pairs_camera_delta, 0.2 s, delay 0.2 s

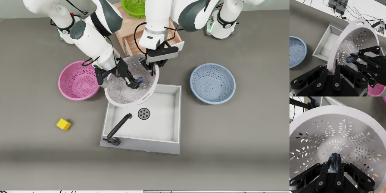R -44 -61 813, 49 44 75, -34 -70 63, 33. L 40 -113 796, -2 65 76, -94 25 -23, 15. Camera 1026, -4 -34 -94

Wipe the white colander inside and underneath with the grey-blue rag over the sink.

R: position x=-10 y=+1 z=+1 rotation rx=+0.6 ry=-1.8 rz=+1.7 grip=-33 | L: position x=+5 y=+1 z=+10 rotation rx=+0.7 ry=+0.8 rz=-0.6 grip=-15
